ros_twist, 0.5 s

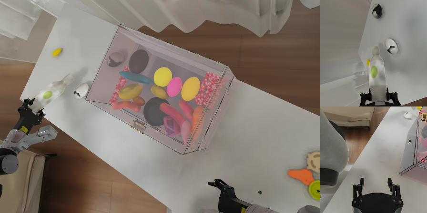R 129 -69 122, 4 78 -63, 100 -5 1, 68. L 375 588 126, 80 15 -58, -57 -13 -81, 36. Camera 300 -198 847, 10 38 -92, 5 -93 -37

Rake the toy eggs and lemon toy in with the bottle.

right_twist: {linear: {x: 0.000, y: 0.000, z: 0.000}, angular: {x: 0.00, y: 0.00, z: 0.00}}
right_gripper: {position: 0.069}
left_twist: {linear: {x: 0.041, y: 0.120, z: -0.007}, angular: {x: -0.02, y: -0.03, z: 0.35}}
left_gripper: {position: 0.000}
